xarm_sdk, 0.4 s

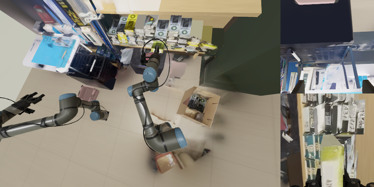R 707 -263 636, 92 0 -40, 40 1 92, 32. L 155 755 577, 83 1 -56, 1 100 3, 87. Camera 244 -306 1184, 17 17 -97, 23 -97 -13
right.set_servo_cartesian([707.2, -263.4, 636.4, 113.3, 0.3, 90.1])
right.set_gripper_position(306)
left.set_servo_cartesian([154.8, 754.7, 577.1, 176.9, 56.0, 176.8])
left.set_gripper_position(845)

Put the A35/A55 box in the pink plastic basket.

right.set_servo_cartesian([647.4, -263.2, 620.6, 107.0, -0.1, 90.1])
right.set_gripper_position(1)
